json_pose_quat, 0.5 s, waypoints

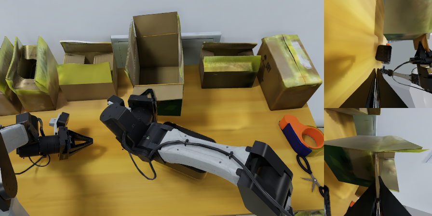R 400 35 233, 95 -23 -23, 25 6 97, 2. L 327 236 88, 22 -91 -34, 8 -33 94, 5. Camera -48 22 880, 52 -3 -85, -5 -100 0
{"right": {"position": [0.400, 0.035, 0.233], "rotation": [0.508, 0.588, 0.520, 0.354], "gripper": 0.002}, "left": {"position": [0.327, 0.236, 0.088], "rotation": [0.570, 0.813, 0.098, 0.066], "gripper": 0.005}}

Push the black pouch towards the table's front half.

{"right": {"position": [0.411, 0.020, 0.168], "rotation": [0.531, 0.602, 0.489, 0.341], "gripper": 0.000}, "left": {"position": [0.323, 0.242, 0.082], "rotation": [0.557, 0.823, 0.070, 0.086]}}
